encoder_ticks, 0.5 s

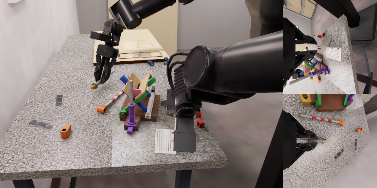R joints -73 -30 93 -54 -35 20 45, 601 -152 41, 18 41 -89, 96 -27 7, 17. L joints -26 88 -64 -135 -146 -14 26, 240 144 102, 6 -71 -71, 100 9 0, 25. Camera 242 755 499, 16 -86 -48, -98 -18 0
1214,1712,3104,1432,1648,2281,2561,17,1757,3048,1324,508,384,1885,2349,25

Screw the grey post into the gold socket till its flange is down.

1146,1664,3189,1301,1776,2367,2469,0,1757,3048,1324,508,384,1885,2349,26
